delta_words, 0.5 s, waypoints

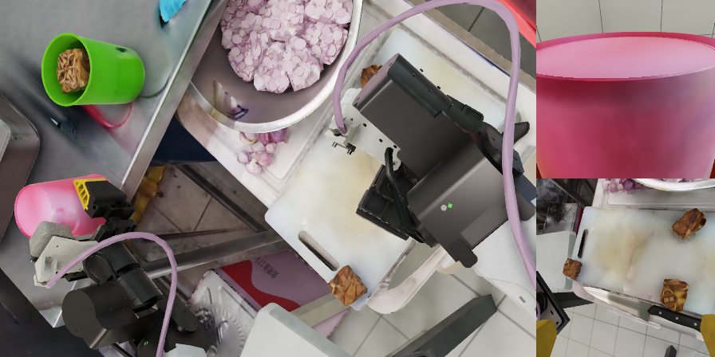R -271 702 -30, -63 77 -7, 34 36 87, 93. L -734 654 -99, -75 0 66, 66 2 75, 79. Camera 960, -53 85 -6, 85 53 0

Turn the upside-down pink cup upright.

R left 54 up 16 away 2 tipnear 33 cw 29 open 1 L right 149 down 52 away 19 tipnear 20 cw 26 tipleft 20 close 41
